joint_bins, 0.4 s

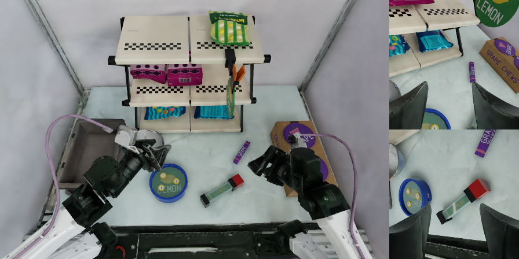R joints 16 38 46 -44 -4 40, 208 -209 209, 76 30 -58, -9 -82 -56, 63. L joints -45 40 42 -4 -11 -17, 234 110 317, 84 -54 -2, -52 -81 29, 54. Camera -129 18 925, 56 -2 -83, -2 -100 1

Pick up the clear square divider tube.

120 168 142 124 109 138 195 107 147 121 126 128 137 162
